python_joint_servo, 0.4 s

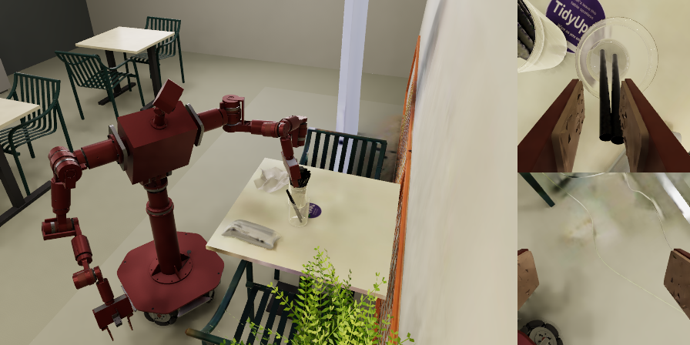R joints 119 -75 -86 -76 19 53 -8, 473 -413 -216, 42 0 -91, -1 -100 -1, 74. L joints -26 42 -17 -112 -82 110 -127, 532 465 217, 12 18 -98, 91 -41 4, 19. Base. Head 44 49. Camera 1604 -522 1266, -67 49 -56, 59 81 0
right.servo_j([2.073, -1.312, -1.507, -1.320, 0.332, 0.922, -0.141])
right.gripper.move(0.074)
left.servo_j([-0.445, 0.730, -0.295, -1.962, -1.433, 1.926, -2.215])
left.gripper.move(0.019)
base.move(0.000, 0.000, 0.000)
head.move(0.772, 0.849)

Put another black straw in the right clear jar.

left.servo_j([-0.444, 0.745, -0.342, -1.952, -1.440, 1.963, -2.212])
left.gripper.move(0.018)
base.move(0.000, 0.000, -0.001)
